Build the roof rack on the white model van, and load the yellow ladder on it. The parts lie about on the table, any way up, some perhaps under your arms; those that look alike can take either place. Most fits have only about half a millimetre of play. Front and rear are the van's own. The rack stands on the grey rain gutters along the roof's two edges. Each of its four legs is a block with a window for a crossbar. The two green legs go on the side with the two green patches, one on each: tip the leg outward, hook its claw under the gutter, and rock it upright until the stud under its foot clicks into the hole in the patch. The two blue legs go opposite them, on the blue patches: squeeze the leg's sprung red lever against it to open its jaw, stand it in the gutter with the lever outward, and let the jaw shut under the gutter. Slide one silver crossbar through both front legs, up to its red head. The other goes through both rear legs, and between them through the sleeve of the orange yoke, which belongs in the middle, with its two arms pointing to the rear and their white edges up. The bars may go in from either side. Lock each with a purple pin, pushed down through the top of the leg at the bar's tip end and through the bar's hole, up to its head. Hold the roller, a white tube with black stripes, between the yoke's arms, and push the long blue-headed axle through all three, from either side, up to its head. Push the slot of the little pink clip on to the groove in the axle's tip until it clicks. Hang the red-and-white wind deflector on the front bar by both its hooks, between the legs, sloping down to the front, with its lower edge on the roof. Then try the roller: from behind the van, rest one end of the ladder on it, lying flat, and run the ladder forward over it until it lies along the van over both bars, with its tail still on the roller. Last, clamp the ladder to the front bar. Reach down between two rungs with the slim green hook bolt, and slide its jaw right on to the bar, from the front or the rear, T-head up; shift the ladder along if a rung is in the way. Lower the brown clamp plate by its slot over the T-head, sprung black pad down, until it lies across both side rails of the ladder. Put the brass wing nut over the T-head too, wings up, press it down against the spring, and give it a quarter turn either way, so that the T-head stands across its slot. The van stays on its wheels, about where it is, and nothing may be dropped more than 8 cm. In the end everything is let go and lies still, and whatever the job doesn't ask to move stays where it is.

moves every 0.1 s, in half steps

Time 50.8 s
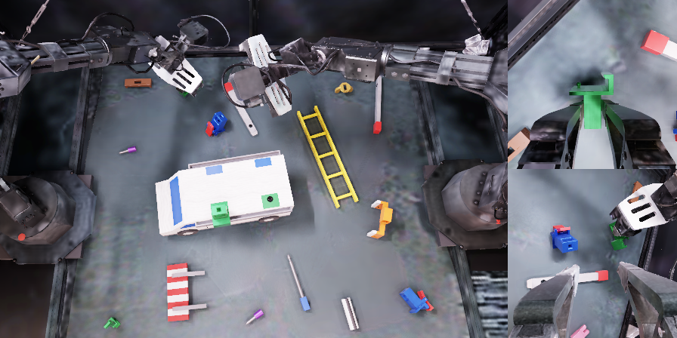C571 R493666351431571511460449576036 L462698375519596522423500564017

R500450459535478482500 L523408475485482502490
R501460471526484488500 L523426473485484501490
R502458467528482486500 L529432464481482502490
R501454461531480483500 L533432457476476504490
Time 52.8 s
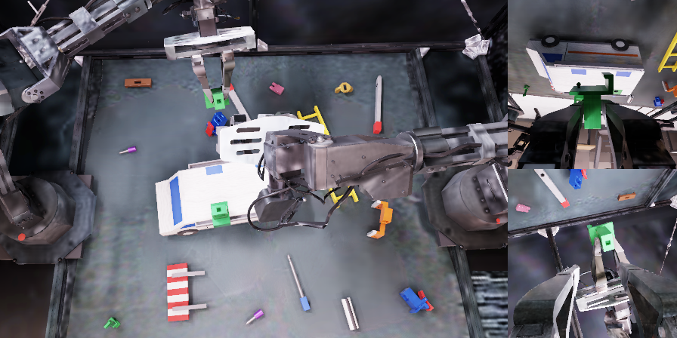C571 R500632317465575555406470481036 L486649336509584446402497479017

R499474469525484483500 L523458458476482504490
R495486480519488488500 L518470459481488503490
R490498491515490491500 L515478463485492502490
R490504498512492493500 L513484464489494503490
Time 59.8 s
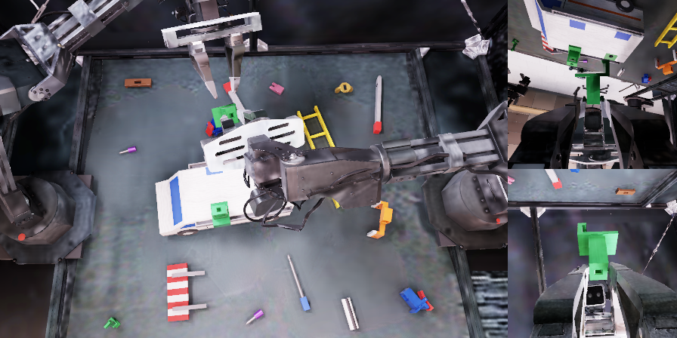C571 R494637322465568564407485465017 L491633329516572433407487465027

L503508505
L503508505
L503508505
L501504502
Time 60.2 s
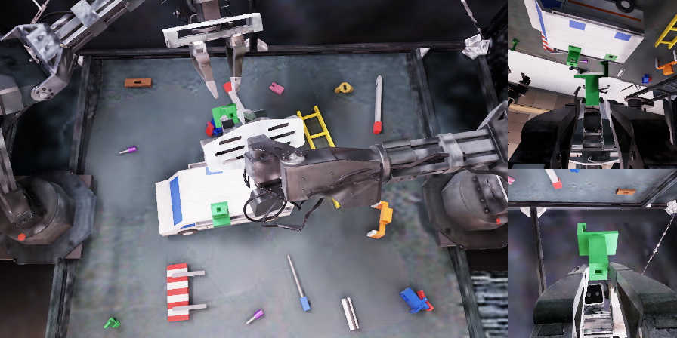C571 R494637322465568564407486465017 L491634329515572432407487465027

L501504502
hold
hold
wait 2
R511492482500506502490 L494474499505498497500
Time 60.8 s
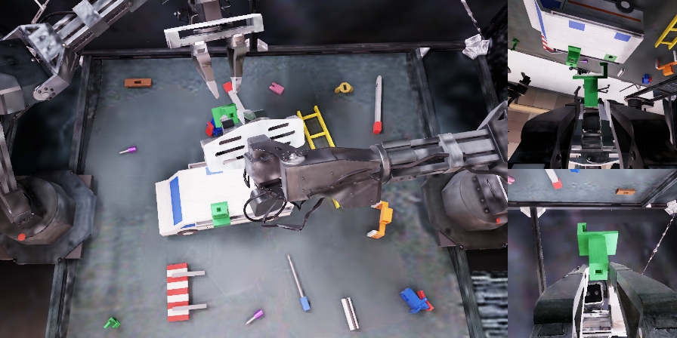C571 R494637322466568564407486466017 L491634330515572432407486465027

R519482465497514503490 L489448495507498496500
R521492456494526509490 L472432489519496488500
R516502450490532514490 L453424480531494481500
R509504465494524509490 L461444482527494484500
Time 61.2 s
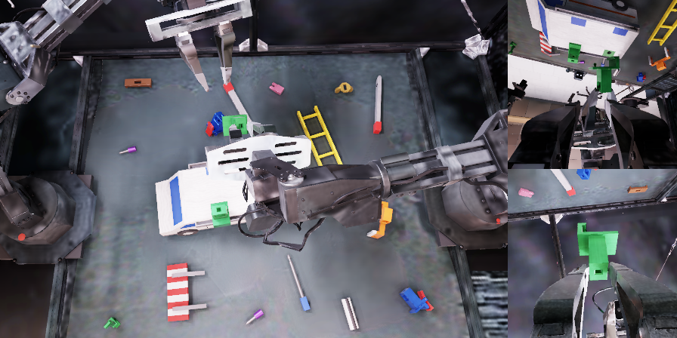C571 R498638316473569567404481481017 L487624328521578441408496461027

R508506469494526509490 L459456484527494484500
R510512467491532512490 L451462482529494482500
R514516460490538516490 L442452475536494478500
R513518456490540516490 L440450475539492477500
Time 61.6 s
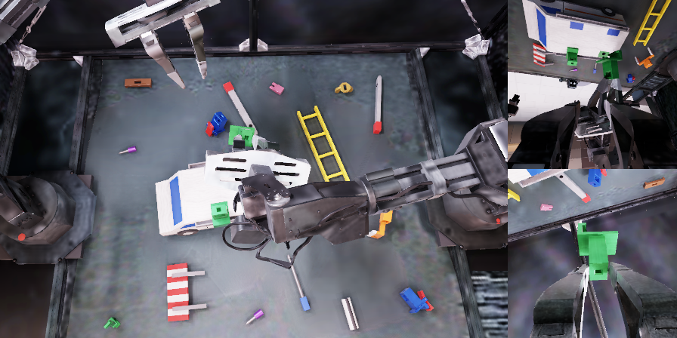C571 R500641312483571568404474503017 L479617325533584457410514458027

R513518456488540516490 L440454477538492479500
R514518458488540516490 L442456477538494479500
R516518459488540514490 L444458478538494480500
R515518456488540516490 L446458476540494481500
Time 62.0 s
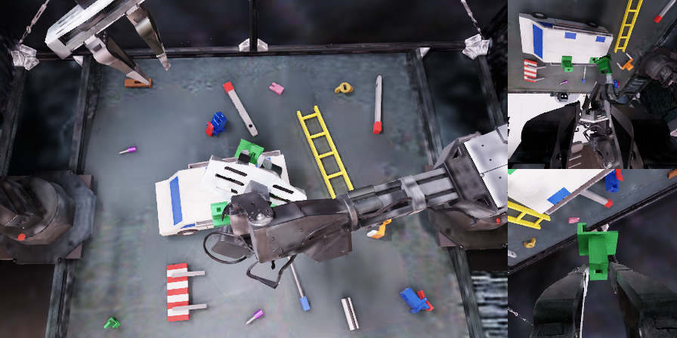C571 R503645306495574567410467529017 L468607321547586479416535458027

R515516456488540516490 L448460477540494481500
R515516456488540516490 L448462477538494480500
R515516456488540516490 L447464481538494480500
R515518456488540516490 L449466483537494482500
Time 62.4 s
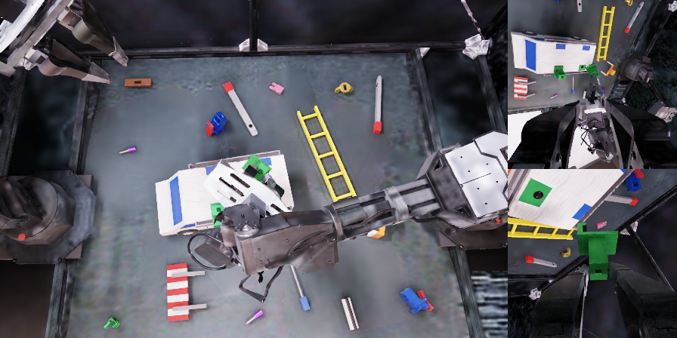C571 R506649300505578562424462553017 L458598317559581501425556465027

R517516457488540516490 L450464484537494482500
R517516457488540514490 L452466484537494482500
R515516456488540516490 L452466486537492482500
R515518454488540516490 L454466487537492484500
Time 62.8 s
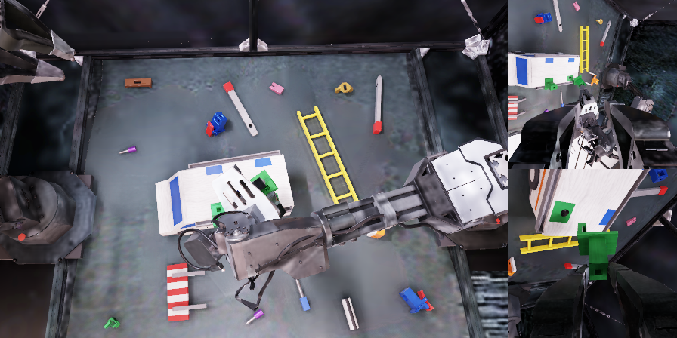C571 R508653295513582556441461571017 L449590313568571519434571474027

R515518454488540516490 L476484496525496492500
R515518454488538516490 L499504504514500501500
R515518454488538516490 L511516515507498506500
R517518455486538513490 L516520512502500507500
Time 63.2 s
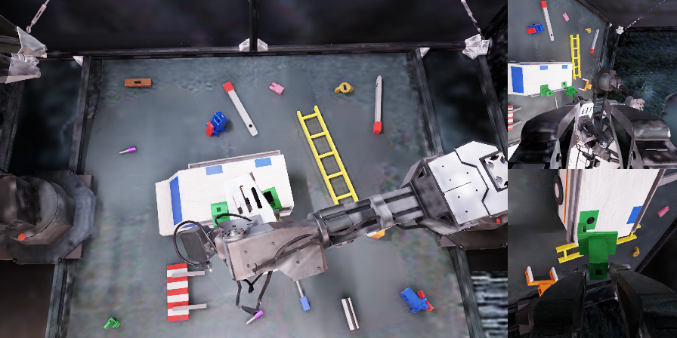C571 R511658288518587545469461587017 L444586311572564527439577480027

R514526468489528510490 L517518508502502507500
R511528482493518504490 L517518508502502507500
R506522491497510505490 L513514507502500507500
R505514495497508505490 L509510504
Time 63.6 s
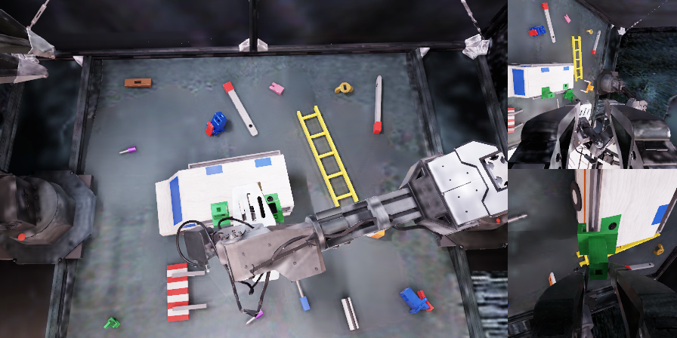C571 R512664285521589541479464591017 L446587312570565528437576481027

R505508497497506505490 L506506501
R504498499497506505490
R504494499497506505490
R504494501499506506490
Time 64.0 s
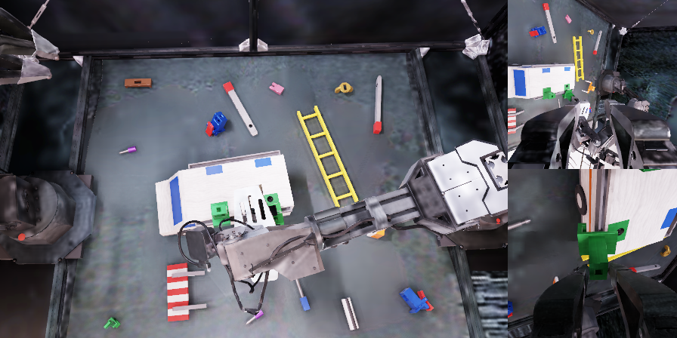C571 R513667285522589539481464591017 L446588312570566528437575482027

R504494501499506506490
R504494499497506505490
R502490499497504505490
R502486499499504506490
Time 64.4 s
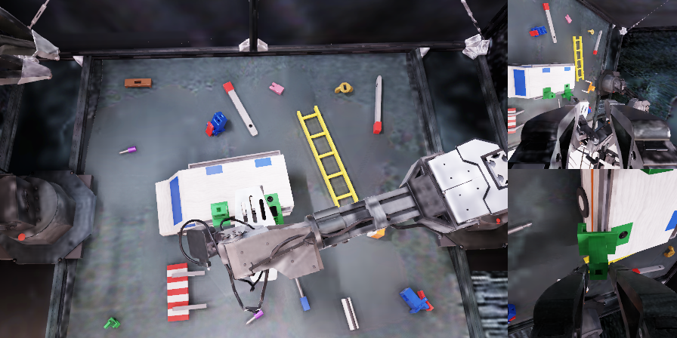C571 R513669285522590539483465592017 L446588312570566528437575481027

R502484499
R502484500
R502484500
R502484500
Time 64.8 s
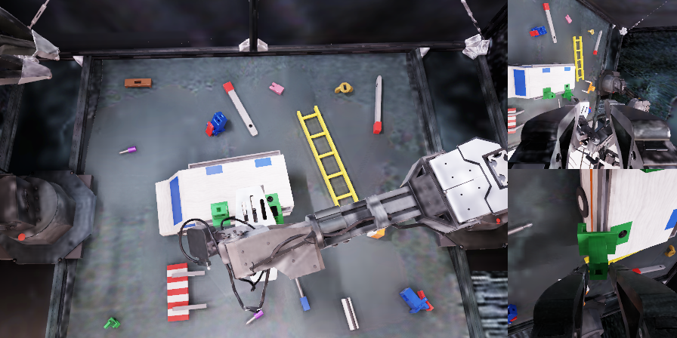C571 R513668285521590539484464592017 L446588312570566528437575481027

R502488500
R502492499
R500496500
hold
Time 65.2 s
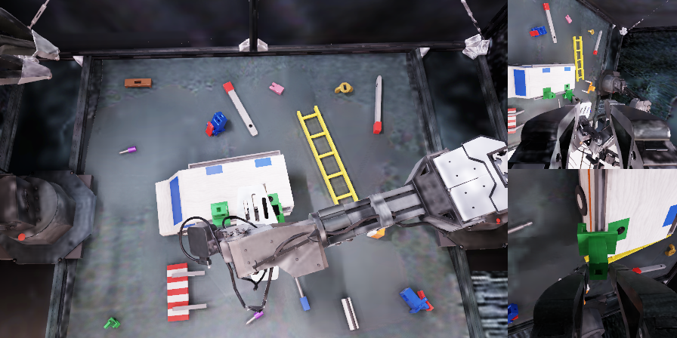C571 R513667285520590538485464592017 L446588312570566528437575481027

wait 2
R501504504500498502490
R503510505499494504490
R501510506499494504490
R500508508
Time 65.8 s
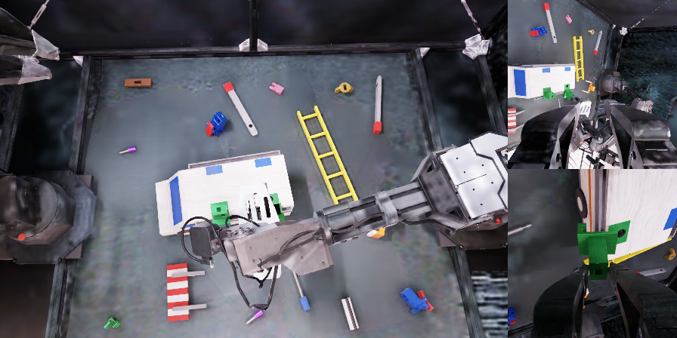C571 R513668285518591538484465592017 L446588312570566528437575481027

R499504512
R500502510
R501502506
hold
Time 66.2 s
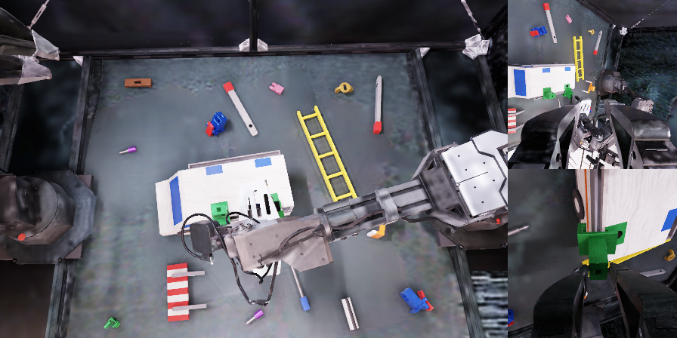C571 R513669286517591538484465592017 L446588312570566528437575481027

hold
hold
R500506508
R497510512503498497490
R496510516
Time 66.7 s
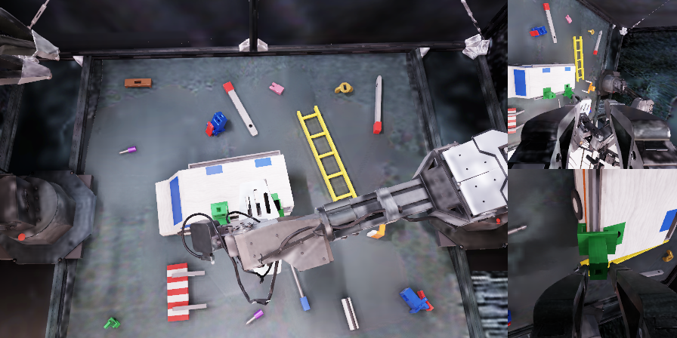C571 R513669287517591538483464592017 L446588312570566528437575481027

R497510520
R495510528
R495508538
R495508538
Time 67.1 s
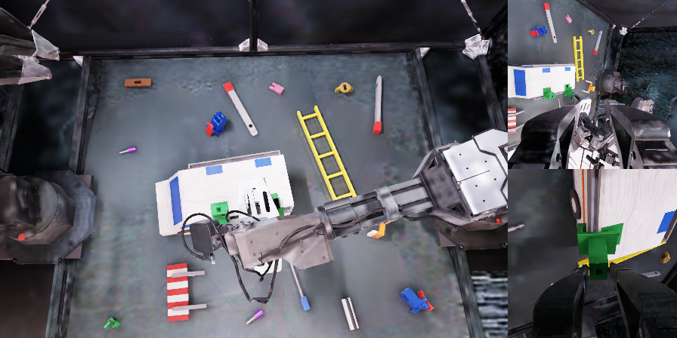C571 R513668288517591539481465592017 L446588312570566528437575481027

R495508536
R495506528
R495506530493504496490
R494506533483504494490
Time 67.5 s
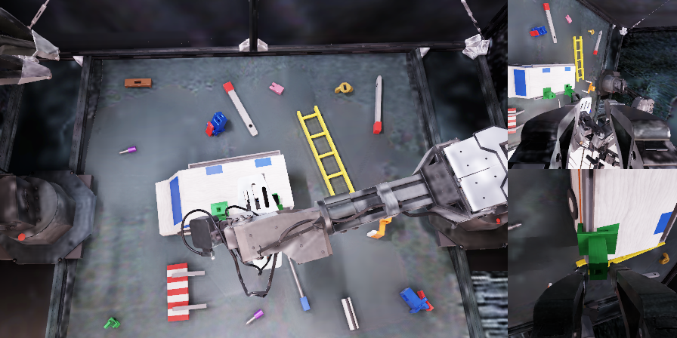C571 R513668289517592536480468593017 L446588312570566528437575481027

R493508535475504494490
R493506535475506494490
R494508533477506494490
R494510532479506495490
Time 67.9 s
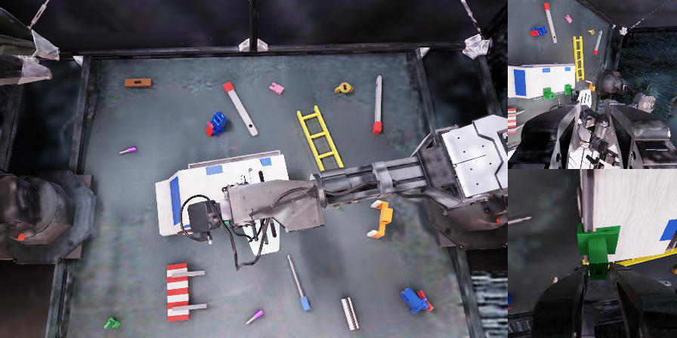C571 R513668291520595523480482596017 L446588312570566528437575481027

R493512527479504495490
R493512527479504495490
R494514523479504495490
R494514523479504495490
